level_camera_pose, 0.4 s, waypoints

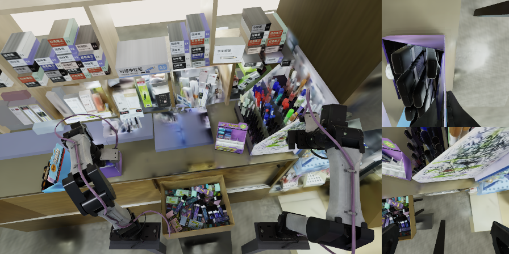R 395 697 408, -1 87 49, 100 1 0, 90. L -420 860 392, 0 100 1, 18 1 -98, 2. Camera 1016, -2 83 56, 100 3 0
R599674352499587549600501500090 L395715348500600501518501402002

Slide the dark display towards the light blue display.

L393715348501600499518499402000
